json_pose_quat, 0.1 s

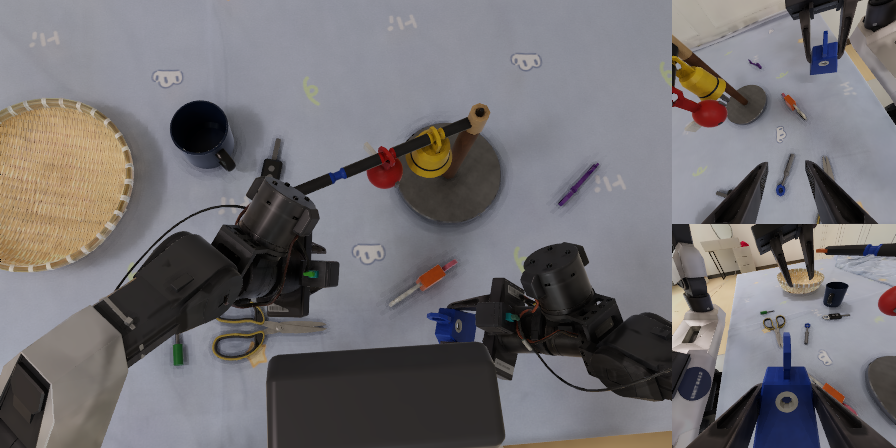R 221 -125 165, 14 67 -73, 95 -29 -8, 44. L 306 45 202, 14 -44 -89, -97 12 -22, 35. Camera 168 32 1002, 23 -2 -97, -8 -100 0
{"right": {"position": [0.221, -0.125, 0.165], "rotation": [0.249, -0.755, -0.542, -0.272], "gripper": 0.044}, "left": {"position": [0.306, 0.045, 0.202], "rotation": [0.088, 0.624, -0.745, 0.221], "gripper": 0.035}}

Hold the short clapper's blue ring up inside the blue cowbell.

{"right": {"position": [0.223, -0.126, 0.169], "rotation": [0.246, -0.755, -0.540, -0.279], "gripper": 0.000}, "left": {"position": [0.300, 0.038, 0.180], "rotation": [0.049, 0.599, -0.784, 0.156], "gripper": 0.036}}
